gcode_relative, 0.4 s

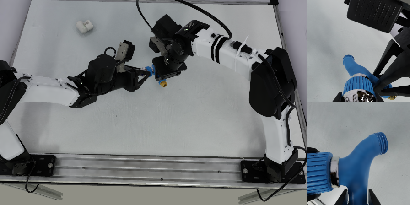R 296 -35 119, -1 34 -94, 47 -83 -30, 25. L 301 23 133, 52 -75 -40, -57 -66 49, 38. Camera -172 -21 901, 43 1 -90, 3 -100 1

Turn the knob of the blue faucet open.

T1 G91 G1 X-0.1 Y-0.2 Z0.4 A0.0 B0.0 C0.0 S0.0
T2 G91 G1 X-0.8 Y2.2 Z-4.8 A30.8 B-30.4 C-25.8 S26.5
